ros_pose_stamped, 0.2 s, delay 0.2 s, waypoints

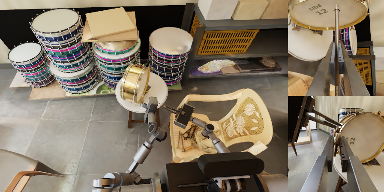R 537 31 367, 55 84 1, 84 -55 2, 9. L 607 138 373, 92 -5 -39, 37 -26 89, 5. Camera -46 230 1328, 58 -4 -81, -7 -100 1
right_pose: {position: {x: 0.5365, y: 0.0312, z: 0.3672}, orientation: {x: -0.616, y: -0.341, z: -0.628, w: 0.332}}
right_gripper: {position: 0.0085}
left_pose: {position: {x: 0.6068, y: 0.1379, z: 0.3734}, orientation: {x: 0.672, y: 0.494, z: 0.425, w: 0.351}}
left_gripper: {position: 0.0047}

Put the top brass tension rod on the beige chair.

right_pose: {position: {x: 0.5389, y: 0.0341, z: 0.3680}, orientation: {x: -0.616, y: -0.337, z: -0.629, w: 0.334}}
right_gripper: {position: 0.0000}
left_pose: {position: {x: 0.6068, y: 0.1379, z: 0.3739}, orientation: {x: 0.672, y: 0.498, z: 0.426, w: 0.345}}
left_gripper: {position: 0.0000}
